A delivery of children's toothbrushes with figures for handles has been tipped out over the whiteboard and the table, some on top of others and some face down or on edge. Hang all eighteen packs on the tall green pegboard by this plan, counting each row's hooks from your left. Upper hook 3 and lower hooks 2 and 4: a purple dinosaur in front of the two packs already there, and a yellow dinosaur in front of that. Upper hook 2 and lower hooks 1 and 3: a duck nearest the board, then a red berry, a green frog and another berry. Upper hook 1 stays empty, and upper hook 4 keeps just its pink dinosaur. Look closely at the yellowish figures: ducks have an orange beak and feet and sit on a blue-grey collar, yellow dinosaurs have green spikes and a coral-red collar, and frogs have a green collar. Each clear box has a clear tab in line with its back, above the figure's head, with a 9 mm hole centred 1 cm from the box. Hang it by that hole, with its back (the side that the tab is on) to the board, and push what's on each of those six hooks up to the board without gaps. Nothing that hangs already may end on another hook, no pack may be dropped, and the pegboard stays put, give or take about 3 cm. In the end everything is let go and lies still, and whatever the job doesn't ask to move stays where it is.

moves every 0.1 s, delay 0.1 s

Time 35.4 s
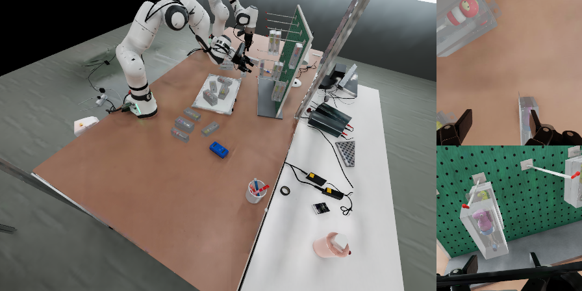C553 R574675565588543479467520408072e441581520 L575697676500600500557500582076e486556691

R456508479515515518500
R457507479514515517500
R458505480514516517500
R458504479514517516500
R459502479514517515500
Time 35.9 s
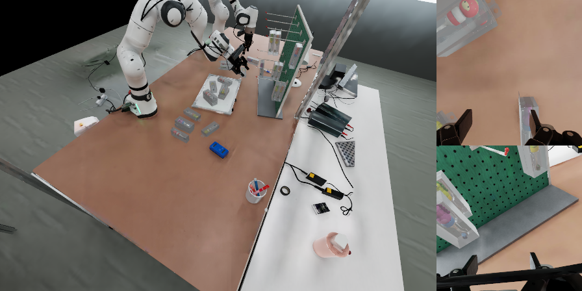C553 R563680558573562471444530423072e438575516 L575697676500600500557500582076e486556691

R459501479514517514500
R459501480514517514500
R459500481515517513500
R459499481515517513500
R459499482516517512500
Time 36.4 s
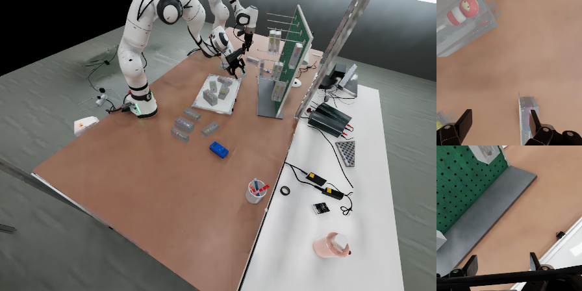C553 R552683551555577469423533445072e435570511 L575697676500600500557500582076e486556691

R459498482517517512500
R459498483518517512500
R460497485519516512500
R462497486519516511500
R463496487519515511500
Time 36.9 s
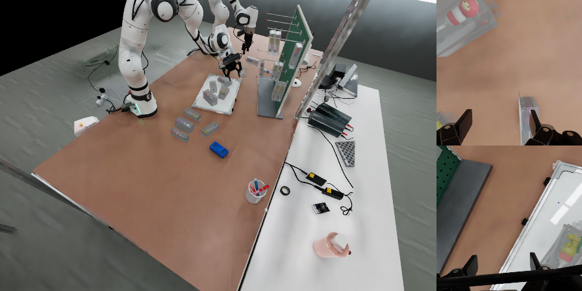C553 R540686544537589473408530473072e432565505 L575697676500600500557500582076e486556691

R463496488519514511500
R464496489519514512500
R466495490519513512500
R475493494514508508500
R478494495512508507500
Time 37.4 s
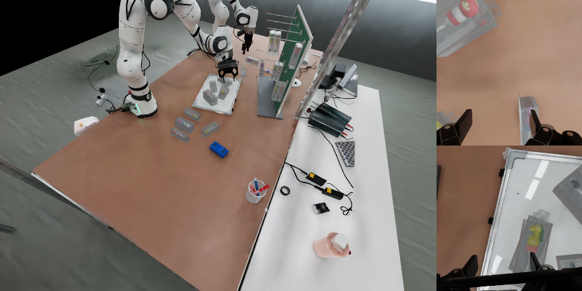C553 R529688538518597486402518500072e429562499 L575697676500600500557500582076e486556691

R480495497511508507500
R480496498511507508500
R484494498508504506500
R486494498506504505500
R486494499505504505500
